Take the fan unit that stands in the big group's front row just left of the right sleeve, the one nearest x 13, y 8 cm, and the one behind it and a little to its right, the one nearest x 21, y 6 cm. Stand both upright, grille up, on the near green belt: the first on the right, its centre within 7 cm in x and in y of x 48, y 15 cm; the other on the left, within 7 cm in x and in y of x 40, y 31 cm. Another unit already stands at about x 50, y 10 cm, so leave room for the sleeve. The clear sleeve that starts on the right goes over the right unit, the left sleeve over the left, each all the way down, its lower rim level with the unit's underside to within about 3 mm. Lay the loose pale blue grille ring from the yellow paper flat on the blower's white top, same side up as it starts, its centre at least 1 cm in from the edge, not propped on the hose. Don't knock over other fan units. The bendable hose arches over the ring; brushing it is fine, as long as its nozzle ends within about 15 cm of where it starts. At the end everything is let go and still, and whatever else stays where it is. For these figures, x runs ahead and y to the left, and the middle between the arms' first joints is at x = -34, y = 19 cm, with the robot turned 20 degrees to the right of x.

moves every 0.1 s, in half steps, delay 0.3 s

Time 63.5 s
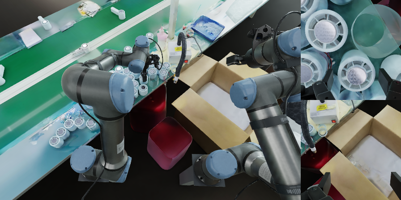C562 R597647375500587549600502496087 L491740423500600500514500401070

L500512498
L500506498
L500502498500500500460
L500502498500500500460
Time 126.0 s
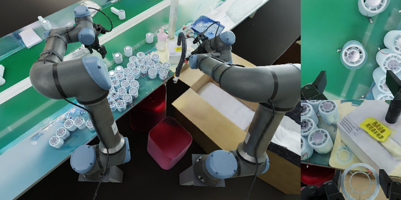C562 R566720453455582535561500579059 L417714447500600500589500455087

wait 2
R499502508498506500490
R500506532498520498490
R498510560496538498490
R494512582498552498490
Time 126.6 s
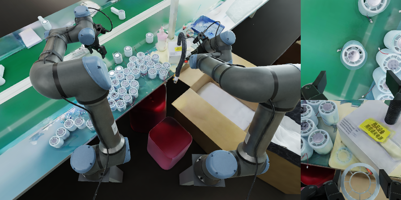C562 R566720453455582535562500579059 L417714447500600500589500455087

R492510586500558500490
R493506576502552502490
R494504550502536502490
R496504522500516502490
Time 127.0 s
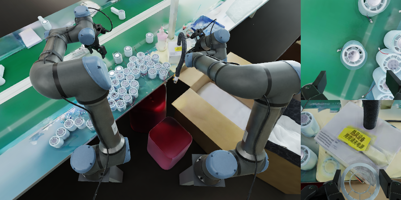C562 R566721464466583544579500561059 L417714447500600500589500455087

R498504504
R498504500
R500504500
R500504500
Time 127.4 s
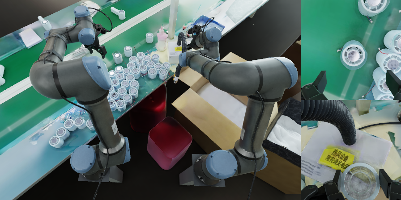C562 R565721473475582552590500544059 L417714447500600500589500455087

R500506500
R500504500
hold
hold
hold
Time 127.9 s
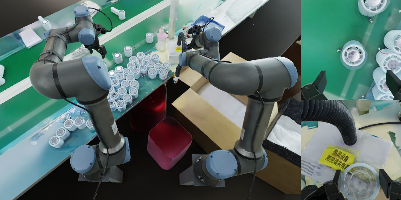C562 R565721473474582551590500544059 L417714447500600500589500455087

R500504500
R500506500
R500508500
R500506498
R500508498
R500508498
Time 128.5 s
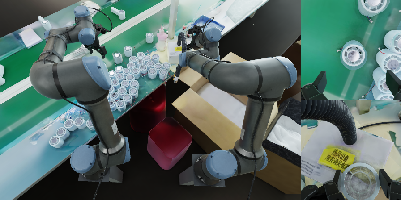C562 R565722473474582551590500544059 L417714447500600500589500455087

R500508500
R500508498
R500508498
R500508498
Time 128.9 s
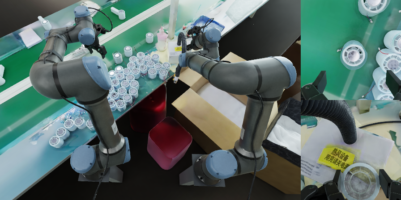C562 R565723473474582551590500544059 L417714447500600500589500455087

R500508500
R500508500
R500508498
R500504498
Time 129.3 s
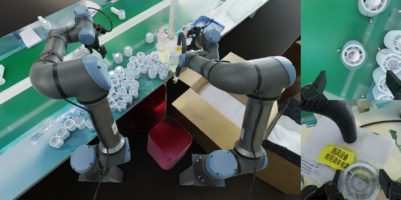C562 R565724473474582551590500544059 L417714447500600500589500455087

hold
hold
hold
hold
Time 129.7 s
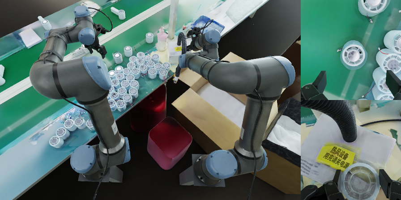C562 R565725473474582551590500544059 L417714447500600500589500455087

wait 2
R500500500500500500529
R500500500500500500529
R500500500500500500529
R500500500500500500522
R500500500500500500510
hold
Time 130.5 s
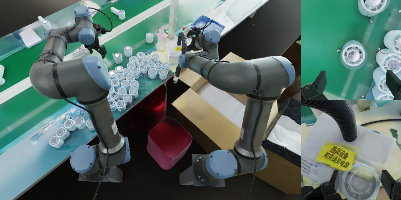C562 R565725472474582551590500544065 L417714447500600500589500455087

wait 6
R502490498
R506478494
R511468493
R511468493
R513472491
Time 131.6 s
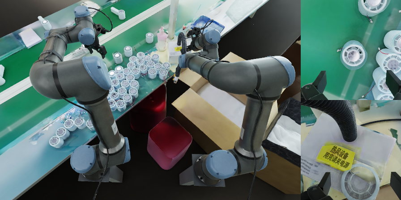C562 R565724472474582551590500544087 L417714447500600500589500455087

R517474487
R521476485
R521476483
R521476485
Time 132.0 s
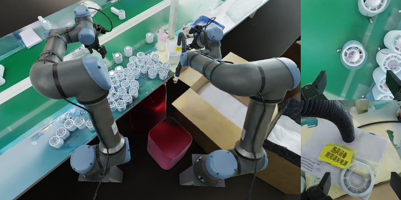C562 R566720471475582551590500544087 L417714447500600500589500455087

R521476483
R519478487
R519478485
R521478485
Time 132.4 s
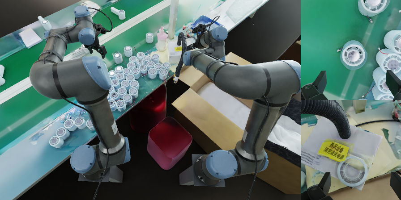C562 R571716468475582551590500544087 L417714447500600500589500455087

R521476483
R519478485
R513486491
R506492496
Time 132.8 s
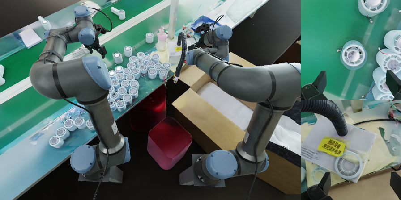C562 R574712466475582551590500544087 L417714447500600500589500455087

hold
hold
R500496500
R500496500
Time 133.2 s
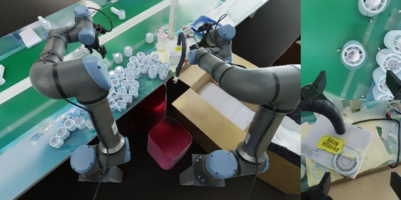C562 R576710464475582551590500544087 L417714447500600500589500455087

hold
hold
hold
hold
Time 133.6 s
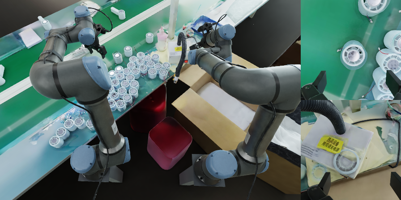C562 R576710464474582551590501544087 L417714447500600500589500455087

hold
hold
hold
hold
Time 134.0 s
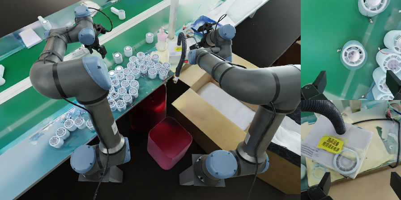C562 R576710464474582551590501544087 L417714447500600500589500455087

hold
hold
hold
hold
